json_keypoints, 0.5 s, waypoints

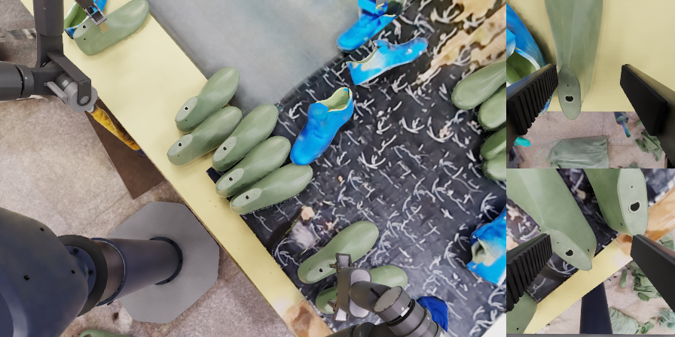R 453 -410 125, -5 3 -100, -71 -70 2, 75. L 431 523 107, -1 -1 -100, 1 -100 1, 61. Camera 366 -218 1060, 13 15 -98, 76 -64 0
{"right": {"points": [459.7, -413.5, 245.1, 487.1, -377.0, 124.4, 419.5, -443.2, 126.2]}, "left": {"points": [432.3, 523.7, 226.6, 431.8, 482.5, 106.9, 430.7, 563.6, 106.4]}}

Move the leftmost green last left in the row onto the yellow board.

{"right": {"points": [459.5, -413.5, 245.2, 486.9, -377.0, 124.5, 419.2, -443.2, 126.3]}, "left": {"points": [494.5, 412.4, 228.6, 490.2, 365.2, 111.0, 487.8, 446.7, 106.7]}}
